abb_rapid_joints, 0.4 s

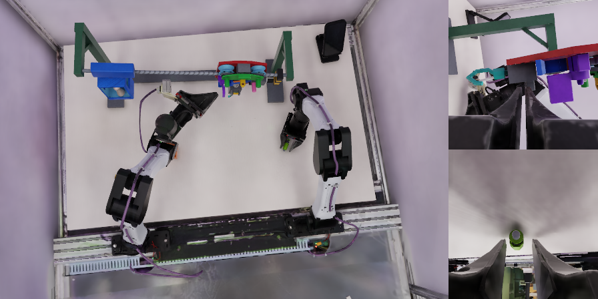R joints 1 126 86 -69 -11 29, 293 -245 14, -33 19 -93, -49 -87 -1, 31. L joints -24 110 56 59 21 -86, 441 8 224, 71 -70 6, -11 -2 99, 3. Camera 40 21 1391, 19 -3 -98, -10 -99 1
T_ROB_R: MoveAbsJ [1.3,125.8,85.6,-68.6,-11.1,29.3], vmax, fine, tool0;
T_ROB_R: g_MoveTo 31.0;
T_ROB_L: MoveAbsJ [-23.6,110.1,55.8,58.7,20.9,-85.5], vmax, fine, tool0;
T_ROB_L: g_MoveTo 2.7;

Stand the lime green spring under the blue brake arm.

T_ROB_R: MoveAbsJ [1.6,126.0,85.1,-67.8,-11.2,30.3], vmax, fine, tool0;
T_ROB_R: g_MoveTo 30.4;
